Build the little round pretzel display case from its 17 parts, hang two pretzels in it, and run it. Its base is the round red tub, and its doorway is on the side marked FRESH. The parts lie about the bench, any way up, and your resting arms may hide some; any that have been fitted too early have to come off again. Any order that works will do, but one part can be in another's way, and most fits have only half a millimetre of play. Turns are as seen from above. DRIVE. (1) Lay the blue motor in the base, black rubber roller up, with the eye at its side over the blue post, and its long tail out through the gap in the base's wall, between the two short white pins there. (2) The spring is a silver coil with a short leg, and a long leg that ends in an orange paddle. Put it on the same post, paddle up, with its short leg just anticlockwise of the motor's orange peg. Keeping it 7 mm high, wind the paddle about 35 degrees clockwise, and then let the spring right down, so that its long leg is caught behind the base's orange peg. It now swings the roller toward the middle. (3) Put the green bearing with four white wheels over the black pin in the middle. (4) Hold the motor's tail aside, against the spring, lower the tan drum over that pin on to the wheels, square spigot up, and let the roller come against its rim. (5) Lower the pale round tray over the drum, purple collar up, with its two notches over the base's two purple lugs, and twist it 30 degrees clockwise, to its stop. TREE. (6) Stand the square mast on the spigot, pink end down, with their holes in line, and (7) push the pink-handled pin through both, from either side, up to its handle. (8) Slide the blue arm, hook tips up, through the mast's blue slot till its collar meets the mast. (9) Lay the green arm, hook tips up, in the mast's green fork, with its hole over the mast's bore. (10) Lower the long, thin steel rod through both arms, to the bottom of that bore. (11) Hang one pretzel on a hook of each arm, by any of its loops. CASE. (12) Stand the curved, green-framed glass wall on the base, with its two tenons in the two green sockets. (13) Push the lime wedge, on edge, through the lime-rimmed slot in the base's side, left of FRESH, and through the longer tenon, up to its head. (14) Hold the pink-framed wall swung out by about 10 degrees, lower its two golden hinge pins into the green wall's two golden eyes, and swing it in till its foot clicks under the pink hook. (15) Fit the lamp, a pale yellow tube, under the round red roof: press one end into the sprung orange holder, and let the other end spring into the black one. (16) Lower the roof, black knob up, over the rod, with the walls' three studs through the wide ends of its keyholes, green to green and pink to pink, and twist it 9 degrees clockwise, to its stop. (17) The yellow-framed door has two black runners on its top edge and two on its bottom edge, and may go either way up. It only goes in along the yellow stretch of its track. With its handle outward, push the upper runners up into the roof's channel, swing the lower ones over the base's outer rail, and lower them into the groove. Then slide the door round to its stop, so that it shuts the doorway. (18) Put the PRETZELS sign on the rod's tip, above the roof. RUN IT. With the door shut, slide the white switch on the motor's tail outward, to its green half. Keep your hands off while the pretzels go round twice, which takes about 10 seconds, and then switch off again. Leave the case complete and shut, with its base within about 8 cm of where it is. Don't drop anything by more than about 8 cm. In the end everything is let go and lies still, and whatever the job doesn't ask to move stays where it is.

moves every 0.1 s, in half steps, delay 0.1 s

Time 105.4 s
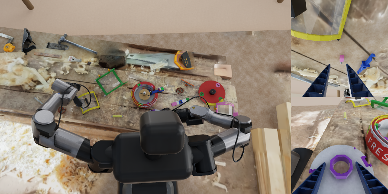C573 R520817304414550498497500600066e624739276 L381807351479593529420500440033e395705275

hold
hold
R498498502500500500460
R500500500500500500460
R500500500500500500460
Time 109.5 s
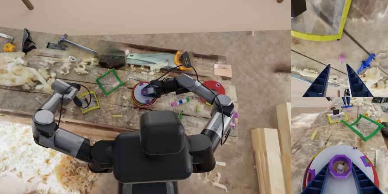C573 R502800346414550493492499600045e601738304 L381807351479593529420500440033e395705275

R500512500
R498506500
hold
hold
hold
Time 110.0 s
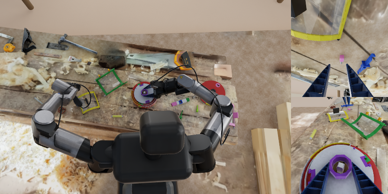C573 R502802346414550493492500600045e600739304 L381807351479593529420500440033e395705275

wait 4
R502504500500500496490
R504508500499498490490
R504508500501498488490
R504508502503498490490
R502508498
R502508498
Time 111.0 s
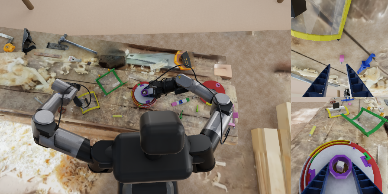C573 R502804346417556492491500600045e599737305 L381807351479593529420500440033e395705275

R500508500
R500510500
R500508500
R498508498
R498508498
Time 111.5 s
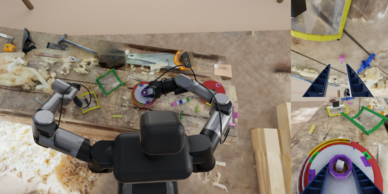C573 R502805346417556492491500600045e598737305 L381807351479593529420500440033e395705275

R498508498
R500506498
R500506498500498504490
R500506500500500506490
R500504502498504504490
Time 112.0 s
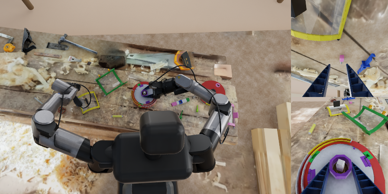C573 R502806346417555492490500600045e598739305 L381807351479593529420500440033e395705275

R502502500500504504490
R502504498500502504490
R502504498500498506490
R504502502500496506490
R502504502
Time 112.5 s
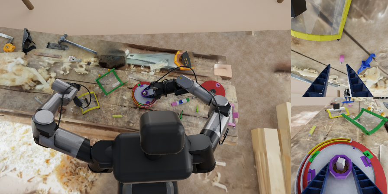C573 R502807346414551492491500600045e598741304 L381807351479593529420500440033e395705275

R500504502
R500506498
R500506498500502498490
R500506498
R502506498
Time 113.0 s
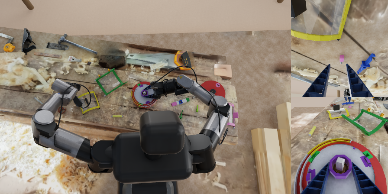C573 R502807346414550492491500600045e598742303 L381807351479593529420500440033e395705275

R502506500
R502506500
R502506500
R502506500
R502506500
R502506500
R502504500
R502504500
R502506500
R502506500
R502504500
R500504500500508500490
R500504500500516500490
R502504500500518500490
R502504500500518498490
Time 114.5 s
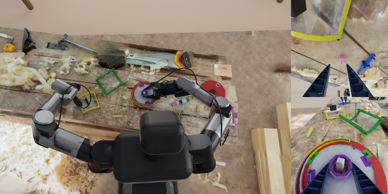C573 R502807346413550498498500600045e600742302 L381807351479593529420500440033e395705275

R502504500500518498490
R502504500500518500490
R502504500500518500490
R502504500500518498490
R504504500500518498490
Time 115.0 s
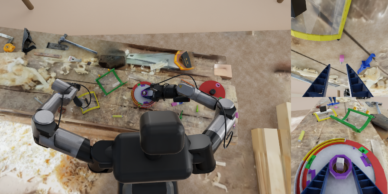C573 R501807346414550512514501599045e605740299 L381807351479593529420500440033e395705275

R504504500500516498490
R504504498500516498490
R504504498502518498490
R504504500502518498490
R504504498500516498490
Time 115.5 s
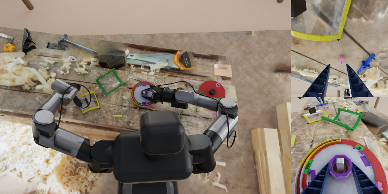C573 R501807347417550526530501595045e608737299 L381807351479593529420500440033e395705275

R504504500500516498490
R504504500500518498490
R504504498500518500490
R504504498500516500490
R502504498500510498490
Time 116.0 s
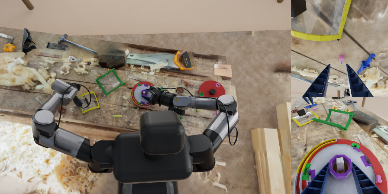C573 R502807347422550537543500590045e607733302 L381807351479593529420500440033e395705275

R502504498
R504504498
R504504498
R502504498
R502504498
R502504498
R502502498
R502502500
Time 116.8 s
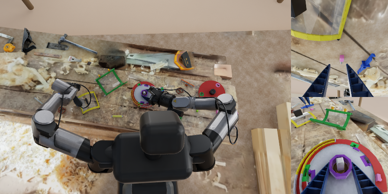C573 R502807347424550541547500588045e606732303 L381807351479593529420500440033e395705275

hold
hold
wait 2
R502502500500500500516
R502502500500500500516
R502502500500500500514
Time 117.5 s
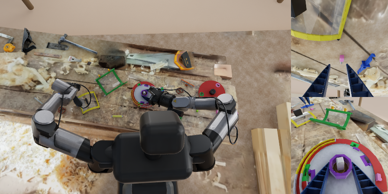C573 R502808347424551541547500588051e606732303 L381807351479593529420500440033e395705275

R496492502
R496492502
R496494502
R496494502
R496496500
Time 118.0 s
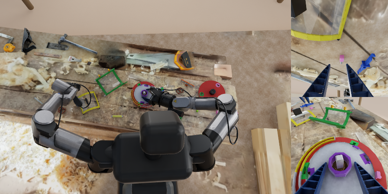C573 R502808347424551541548500588059e606731302 L381807351479593529420500440033e395705275

R498498500
R517488489
R533478480
R548470479500496496500
R554464480499490490500
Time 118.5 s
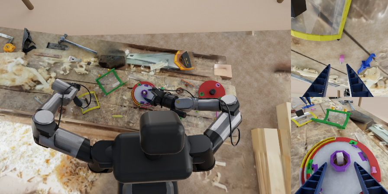C573 R506805344424551540547500588059e610728300 L381807351479593529420500440033e395705275

R561468488499482482485
R565472495502476476485
R570478501504476478491
R572482501501478482500
R568490505501484484500
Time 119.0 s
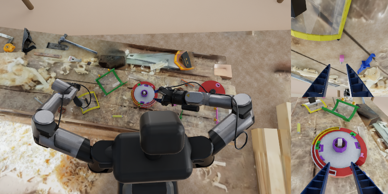C573 R522798340427563526529495596045e616711296 L381807351479593529420500440033e395705275

R566492505501486486500
R570496499501484486500
R576498501501484486500
R574500503501484488500
R576502503501484488500
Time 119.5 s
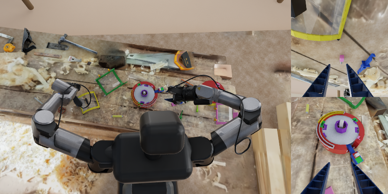C573 R539797339432572514512492599045e621706290 L381807351479593529420500440033e395705275

R574504499499484488500e513506481
R574508499499482488500e511510487
R574514499499482488500
R572516499497484488500
R566518499497482490500
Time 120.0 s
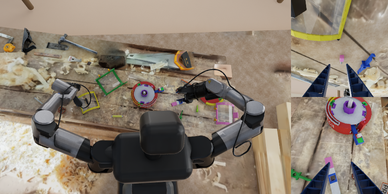C573 R558799338439579502494493600045e623706287 L381807351479593529420500440033e395705275

R556520500499482490500
R546520499499484492500
R534516498498488494500
R526518500496490494500
R520518499496488494500
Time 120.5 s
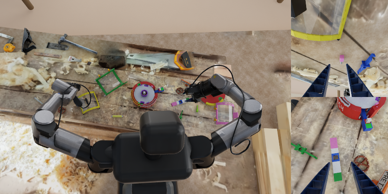C573 R569803338445583492479495598045e622708289 L381807351479593529420500440033e395705275

R516518499498490494500
R514514499498492496500
R512512497498494498500
R510512499498494498500
R510512497498494496500
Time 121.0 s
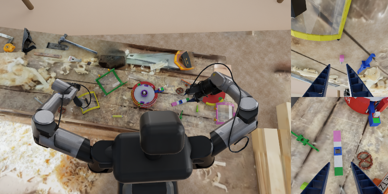C573 R573806338449585487471497596045e620710292 L381807351479593529420500440033e395705275

R510512499498494496500
R508508499
R504504500
R502504498
R502504498
